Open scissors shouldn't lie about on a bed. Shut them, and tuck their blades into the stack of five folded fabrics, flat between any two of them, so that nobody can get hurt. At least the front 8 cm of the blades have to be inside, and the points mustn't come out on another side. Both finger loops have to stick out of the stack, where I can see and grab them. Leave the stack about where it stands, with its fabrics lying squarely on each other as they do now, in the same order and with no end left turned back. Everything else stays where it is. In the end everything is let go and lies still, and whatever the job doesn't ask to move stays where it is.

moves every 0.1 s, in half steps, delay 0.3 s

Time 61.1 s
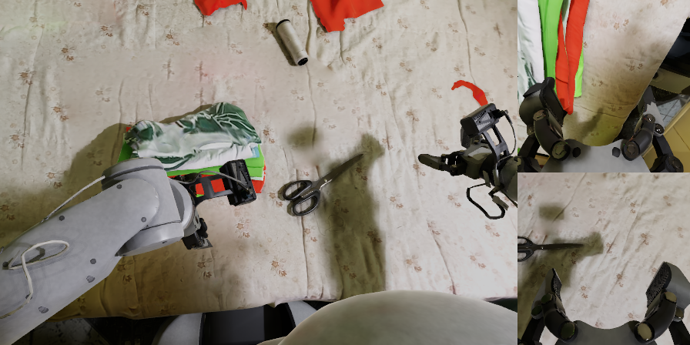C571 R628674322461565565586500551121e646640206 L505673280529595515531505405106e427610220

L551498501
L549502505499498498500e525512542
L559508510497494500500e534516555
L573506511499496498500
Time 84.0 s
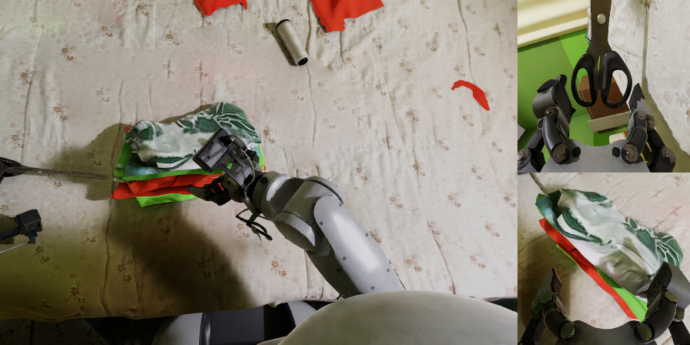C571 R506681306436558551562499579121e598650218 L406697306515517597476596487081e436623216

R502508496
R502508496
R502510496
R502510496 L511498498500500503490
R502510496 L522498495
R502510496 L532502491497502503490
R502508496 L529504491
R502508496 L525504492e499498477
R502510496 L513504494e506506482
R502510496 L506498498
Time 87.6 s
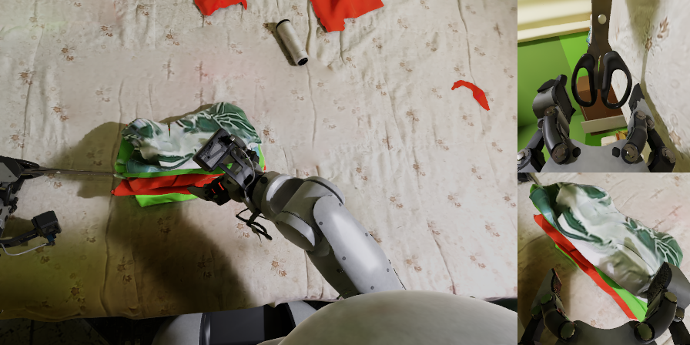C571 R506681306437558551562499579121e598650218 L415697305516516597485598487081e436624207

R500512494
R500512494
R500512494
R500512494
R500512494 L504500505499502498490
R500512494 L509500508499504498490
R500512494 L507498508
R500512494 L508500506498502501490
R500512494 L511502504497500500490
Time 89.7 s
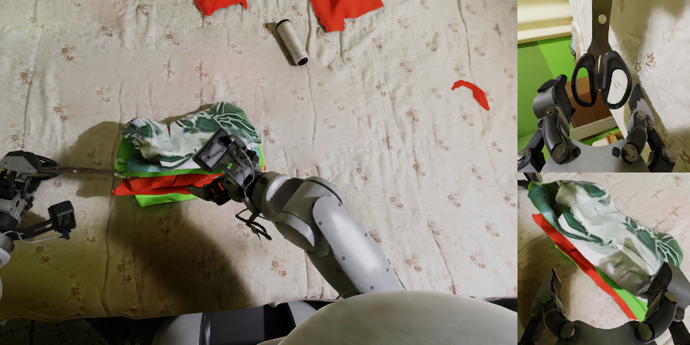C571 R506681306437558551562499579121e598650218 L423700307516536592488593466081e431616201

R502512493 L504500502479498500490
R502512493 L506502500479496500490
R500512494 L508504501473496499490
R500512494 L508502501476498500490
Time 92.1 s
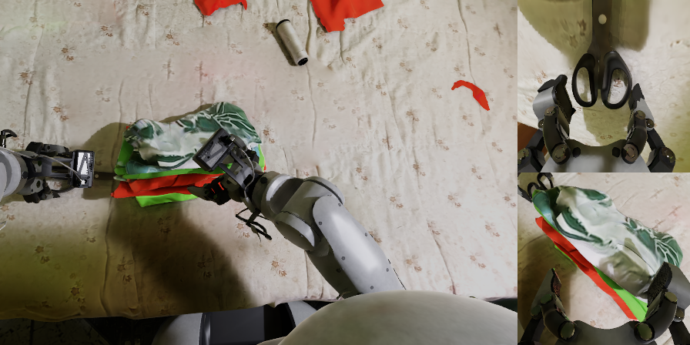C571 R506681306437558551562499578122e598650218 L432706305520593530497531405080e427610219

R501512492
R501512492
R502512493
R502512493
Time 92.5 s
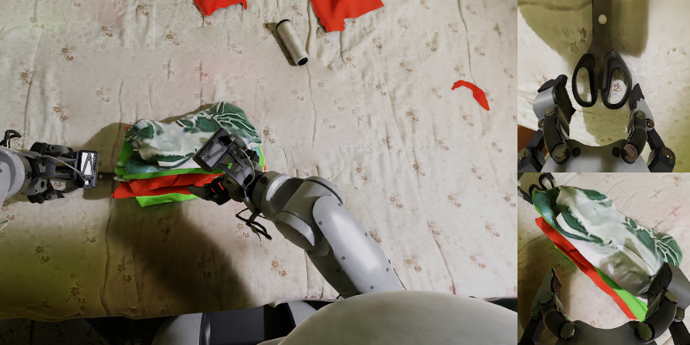C571 R506681306437558551562499579122e598650218 L434707305521593530497531405080e426609219

R502512493 L504500499499500496490
R502512493 L507502499
R502512493 L510502499499502496490
R502512493 L516502500
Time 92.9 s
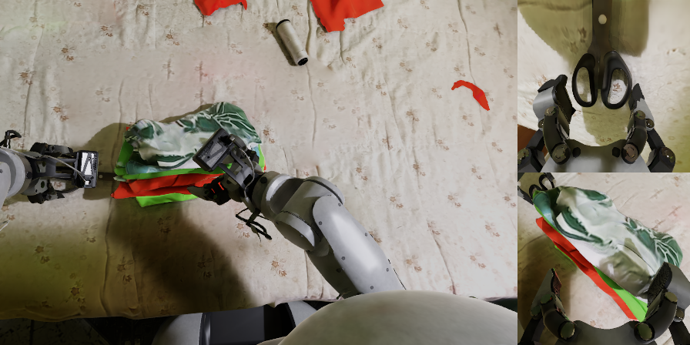C571 R506681306437558551562499579122e598650218 L434707305521593530498531405080e426609219

R502512493 L518504500499502493490
R502512493 L523504499499502493490e498494510
R502512493 L526504499499502493490e498492510
R499512493 L527502498499504493490
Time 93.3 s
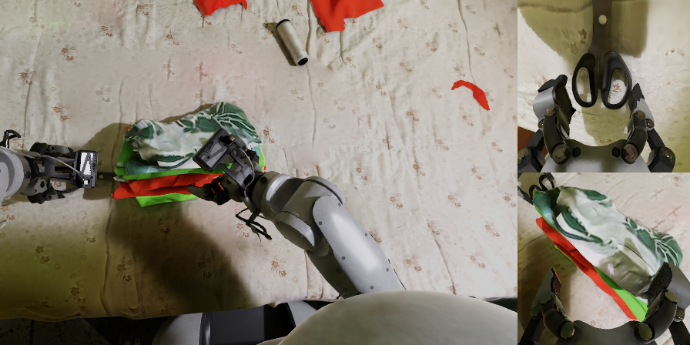C571 R506681306437558551562499579122e598650218 L434707305522593529498530405080e426609220

R499512493 L530502498498504491490
R501512492 L531502497498504491490
R501512492 L536502498499504490490
R499512493 L538502499499504490490
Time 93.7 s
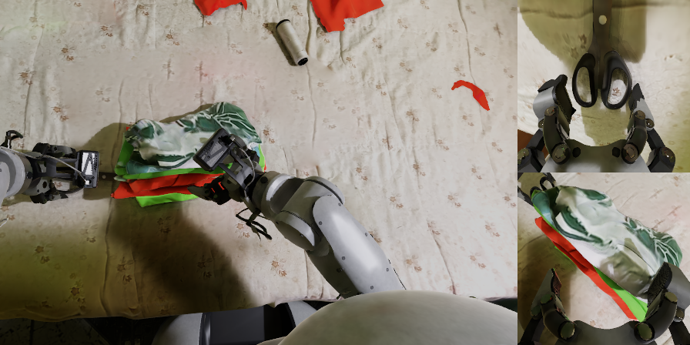C571 R506681306437558551562499578122e598650218 L436707305525593529498530405080e426608221

R499512493 L540502497495504488490
R501512492 L543502498491504489490
R499512490 L540504497484502490490e506500532
R498512491 L534504497478502493490e510500542
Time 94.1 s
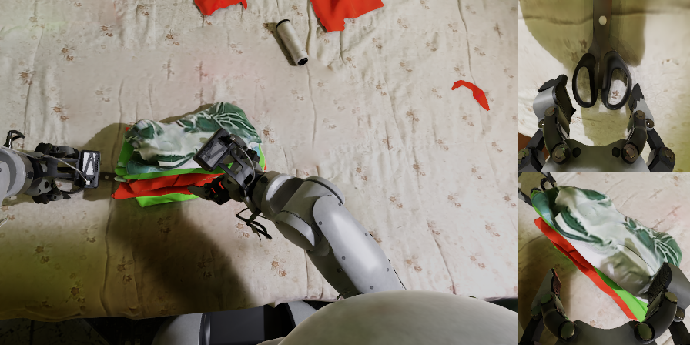C571 R506681306437558551562499578122e598650218 L437707305527592528498530405080e426608222

R499512493 L528500499476502494490
R501512492 L530500501476502494490
R499512490 L525502502483500496490
R498512491 L524502503489500496490
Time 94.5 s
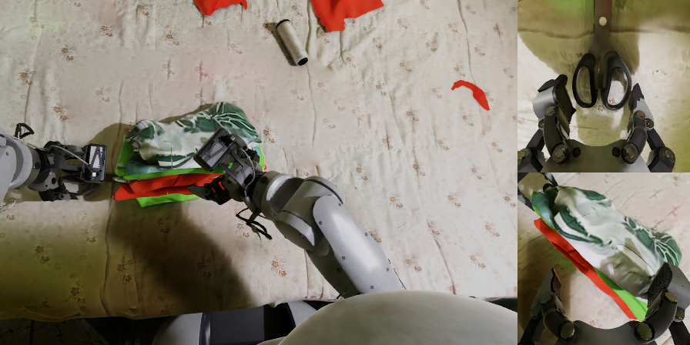C571 R506681306437558551562498578122e598650218 L441707304530594516498517402080e427608227

R499512493 L520500501495502497490
R501512492 L515500503
R501512492 L514500501
R499512493 L513500500
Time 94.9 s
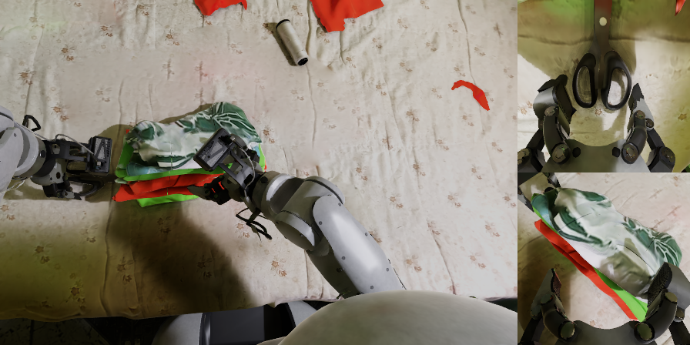C571 R506681306437558551562498578122e598650218 L443707304531595506499506400079e429608234

R499512493 L511500501
R501512492 L511500501
R501512492 L511500501
R499512493 L510500499
R499512493 L508500501
R501506492 L504494502499500496540
R501500492 L500488500500500494540
R499486493 L480472501499500493535
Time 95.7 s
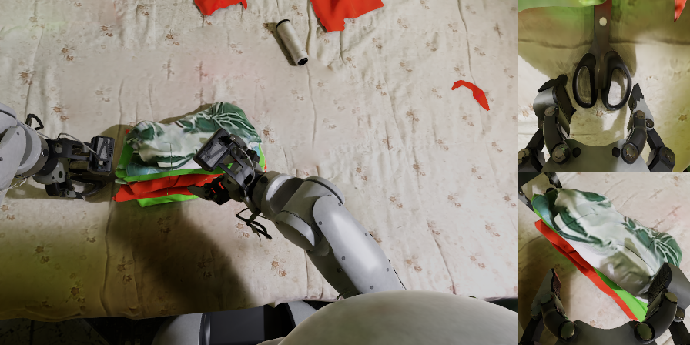C571 R506681306437558551562499578122e598650218 L444707304531595505498506400079e429607234

R498472494 L459460498499500493516
R496452495 L440442501498498489500
R496440498 L435430501498498483500e489450520
R494440500 L429432506500496484500e495454528
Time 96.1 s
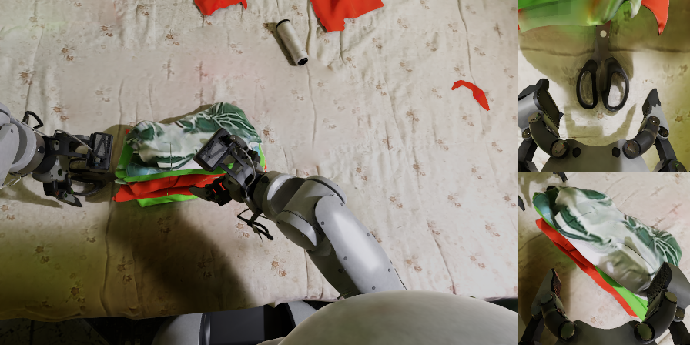C571 R507680305437560550562499579121e598650218 L445703304539592505498506400118e429605235

R496446501 L429438503498498486500
R494462500e500500516 L446458502498498491500
R494474500e506500516 L462474501497496497500
R498490501 L479490500
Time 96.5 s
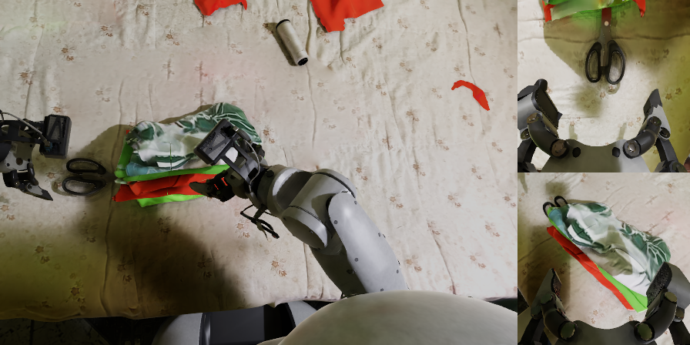C571 R507670305438560550562499579121e596650219 L436689305553585504499506400120e427598239

L484500500
L490502498
L490502498
L490500498
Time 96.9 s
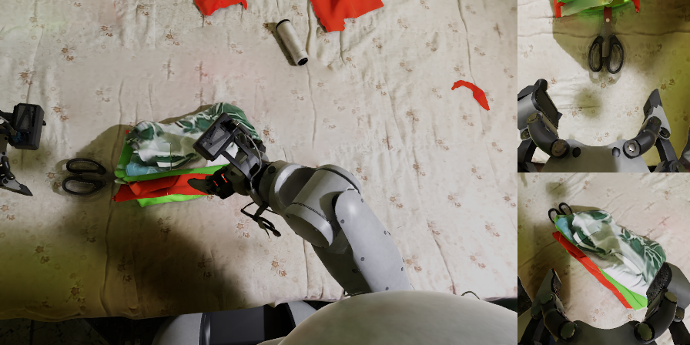C571 R506666305437559550562499579121e596650221 L431684305556582504500505400120e428596242

L490500498
L490502498
L494502500
L497500500
hold
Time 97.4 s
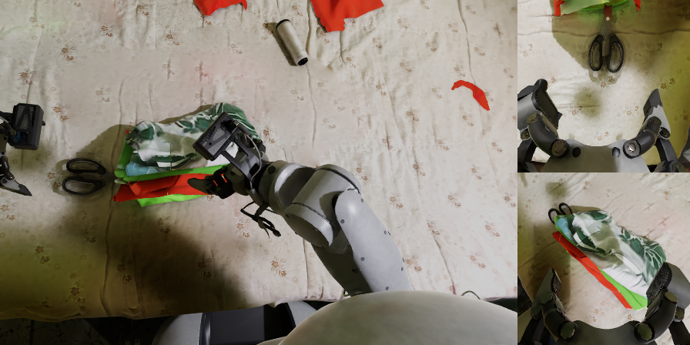C571 R506666305437559550562499579121e596650221 L430684305556583504500505400120e428596242

hold
hold
hold
hold
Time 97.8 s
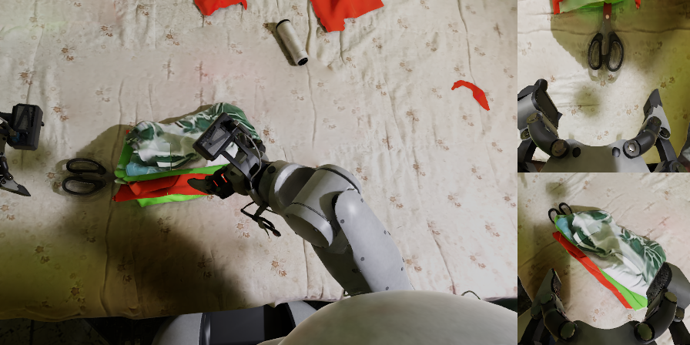C571 R506666305437559550562499579121e596650221 L430684305555583504500505400120e428596243

hold
hold
hold
hold
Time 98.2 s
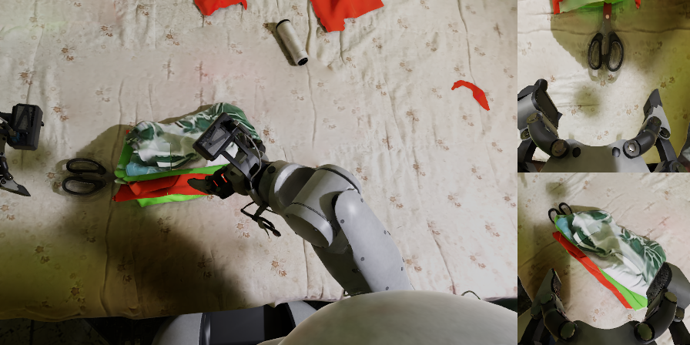C571 R506666305437559550562499579121e596650221 L430684305555583504500505400120e428596243

hold
hold
hold
hold
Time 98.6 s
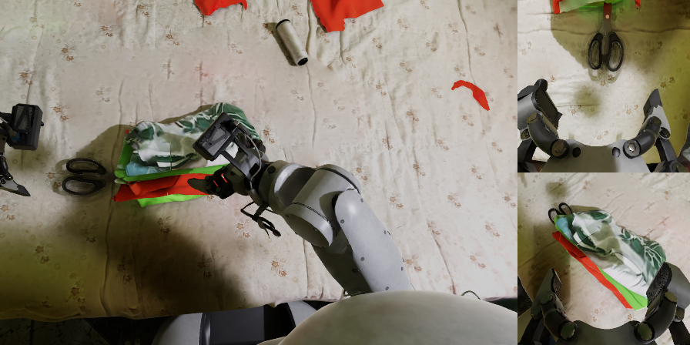C571 R506666305437559550562499579121e596650221 L429684305555583504500505400120e428596243

hold
hold
hold
hold
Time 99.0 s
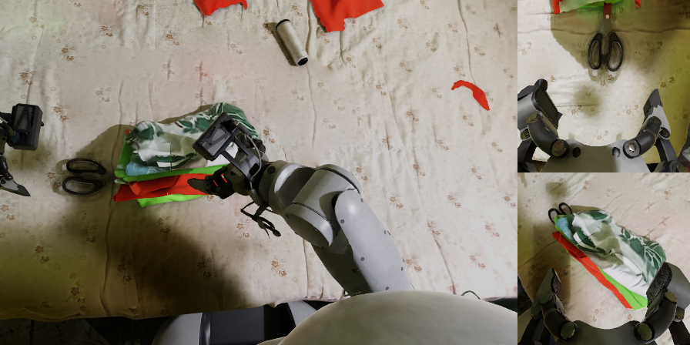C571 R506666305437559550562499579121e596650221 L429684305555583504500505400120e428596243

done
